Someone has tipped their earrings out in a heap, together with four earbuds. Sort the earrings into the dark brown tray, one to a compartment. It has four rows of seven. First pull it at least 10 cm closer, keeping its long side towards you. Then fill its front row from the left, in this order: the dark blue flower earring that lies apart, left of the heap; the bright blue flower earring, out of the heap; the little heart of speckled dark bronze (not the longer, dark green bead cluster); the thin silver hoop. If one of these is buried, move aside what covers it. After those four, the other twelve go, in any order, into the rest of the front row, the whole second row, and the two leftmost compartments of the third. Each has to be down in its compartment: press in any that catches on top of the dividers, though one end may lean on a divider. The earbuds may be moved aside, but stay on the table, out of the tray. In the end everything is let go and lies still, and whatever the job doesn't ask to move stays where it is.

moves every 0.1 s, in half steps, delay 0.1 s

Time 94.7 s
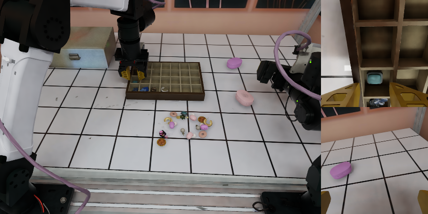C546 R592595379513525596598510484094 L478612387501600498600499495026

L515414481504514498515
L520400455502524500515
L524422419498532502509
L531440402498536502500
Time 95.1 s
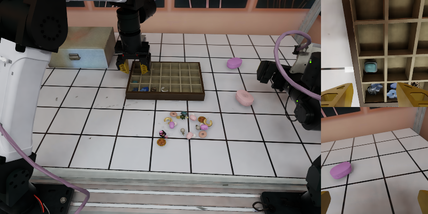C546 R592595379513525596598510484094 L481602385503600501599497489040

L527466401498534502500
L523482405496532502500
L526488413500530502500
L530486422504530498500
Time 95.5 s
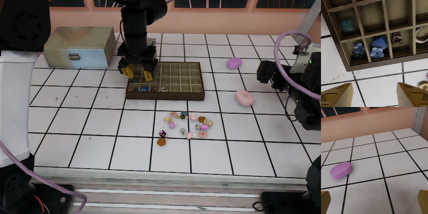C546 R592595379513525596598510484094 L484600370500600497597499475041

L536482426506530496500
L539480428508530494500
L537482432508528494500
L537484428506530496500
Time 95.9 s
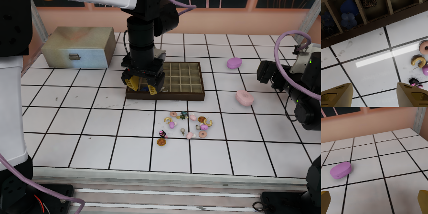C546 R592595379513525596598510484094 L488600357499600496592499462041

L536484426506530494500
L535486428506528494500
L534486424506528496500
L536486426506528494500
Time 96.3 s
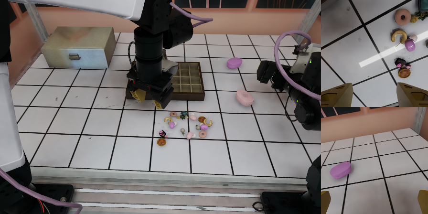C546 R592595379513525596598510484094 L493599344499600497586499449041

L535488428506526494500
L522488453504518496500
L517500471504514496500
L513512481504512496500
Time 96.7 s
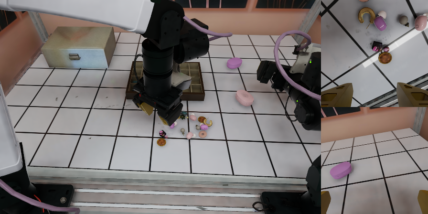C546 R592595379513525596598510484094 L498599333499600497578499438041

L513520479504514496500
L515518479504516496500
L517514485506516494500
L515510489506514494500
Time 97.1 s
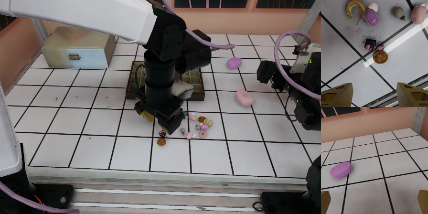C546 R592595379513525596598510484094 L498603330499600497575499434041

L514508491504512494500
L512508495504510494500
L510510498504508496500
L508512498504508496500
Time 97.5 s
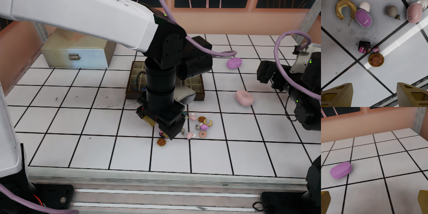C546 R592595379513525596598510484094 L499606329500600498573498432041

L510508498504508496500
L508504500504506498500
L508498500502506498500
L508498500502506498500
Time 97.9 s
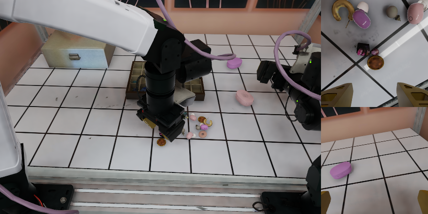C546 R592595379513525596598510484094 L499607329501600498573498432041

L506498498502506498500
L506498498502506498500
L506498498
L504498500
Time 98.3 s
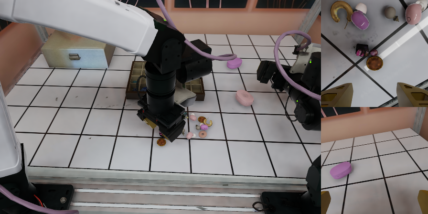C546 R592595379513525596598510484094 L499607329501600498572498431041

hold
hold
hold
L498520506502498500495
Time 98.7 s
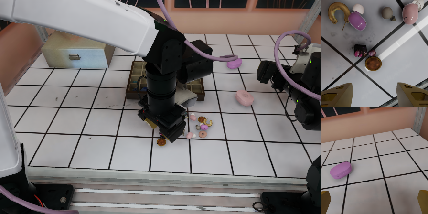C546 R592595379513525596598510484094 L500607329501600498571498430041

L496542508502498500495
L494552508500498502495
L496552508
L500540508
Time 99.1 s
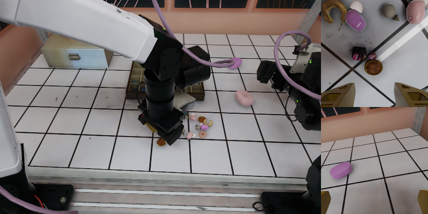C546 R592595379513525596598510484094 L499612328502600498571498429035

L498530506
L496520506
L494518504
L492528502
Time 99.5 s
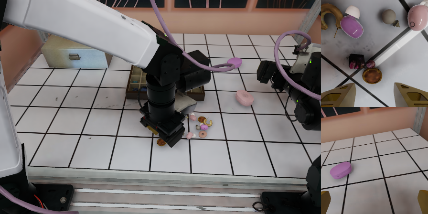C546 R592595379513525596598510484094 L500613329503600499571497429035

L490540502
L490540502
L494532502
L496520504
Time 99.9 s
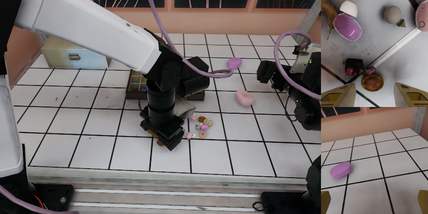C546 R592595379513525596598510484094 L500617329502600498571498429035

L496514504
L494512502
L494512502
L492512502500498504495
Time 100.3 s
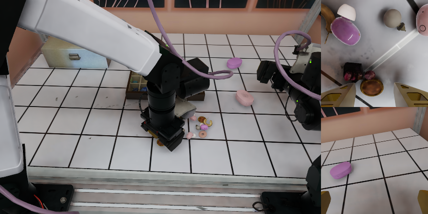C546 R592595379513525596598510484094 L500618329503600499571497429035

L492512502500498504495
L494506502500498502495
L498502502500498500495
L498502502500498500495
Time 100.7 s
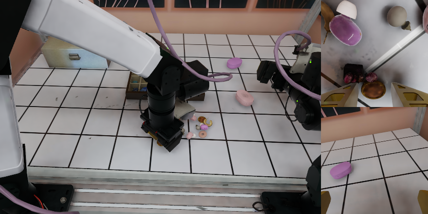C546 R592595379513525596598510484094 L500619329501600499571498429028

L498502500498500500495
L498502500498500500495
L498502500498500502495
L498502498498500500495
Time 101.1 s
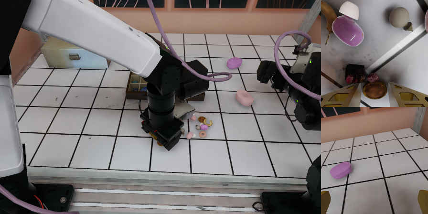C546 R592595379513525596598510484094 L500619329501600499571499430024

L500502498500500500495
L500480498500500500509
L498458498
L498426498
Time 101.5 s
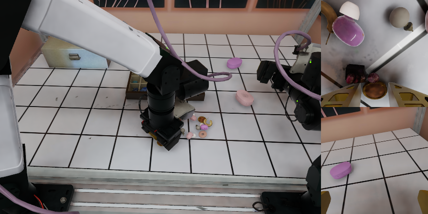C546 R592595379513525596598510484094 L500619329501600499571499430024

L500394498
L509392528502490498500
L513402553502482496500
L507424568500474498500
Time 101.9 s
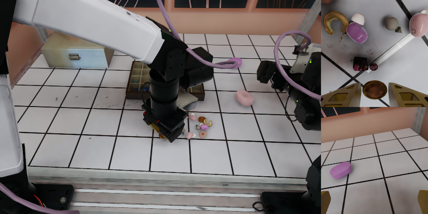C546 R592595379513525596598510484094 L502610332502600500572499431024

L503446572498472502500
L505466568494470506500
L507472562494470506500
L509472566494470504500
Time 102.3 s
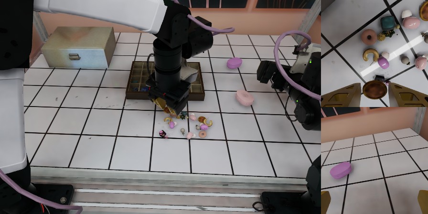C546 R592595379513525596598510484094 L505604346504600501581498442024

L509472568496468504500
L511474568496470504500
L509480566494468504500
L509480564494468504500
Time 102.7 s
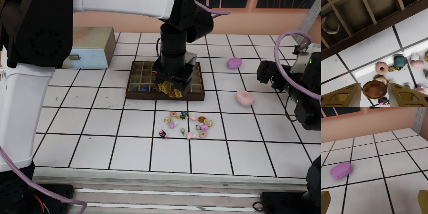C546 R592595379513525596598510484094 L508603360504600502589497455024

L507480560494470504500
L500480534494476504500
L495492518494478504500
L494500508492480506500
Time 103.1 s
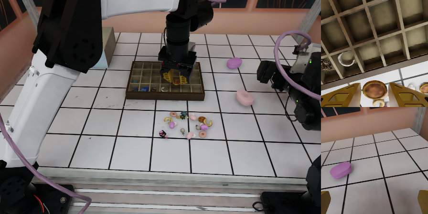C546 R592595379513525596598510484094 L511603372504600502595497468024

L501504514494480504500
L501506516496482502500
L496502510496482502500
L498494508496484502500
